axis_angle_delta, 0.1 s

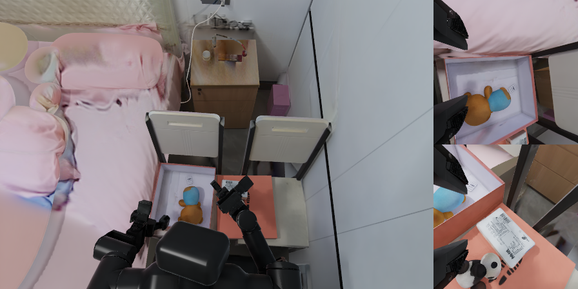R 393 -61 149, 40 14 -91, -63 -68 -38, 82. L 269 228 217, 56 -7 -83, -16 -99 -3, 82. Camera 59 -44 1442, 41 1 -91, 5 -100 1

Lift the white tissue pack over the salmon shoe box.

right position: 1.1 -2.1 -0.9; rotation: 0.25 0.45 -0.86 16.9
